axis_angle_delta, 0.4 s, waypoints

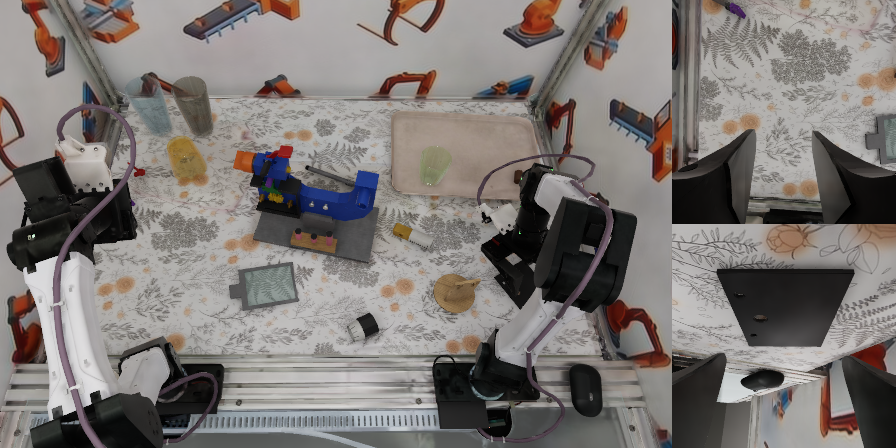R 210 -429 50, -21 -12 -97, 51 -86 0, 95. L 238 375 233, 70 7 -71, 9 -100 0, 45. Camera -172 7 954, 49 -2 -87, -1 -100 2

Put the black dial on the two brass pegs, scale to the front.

right position: -0.3 -0.2 -3.6; rotation: -0.29 0.91 -0.29 1.2; gripper: 9.5
left position: 0.0 0.0 0.0; gripper: 4.5
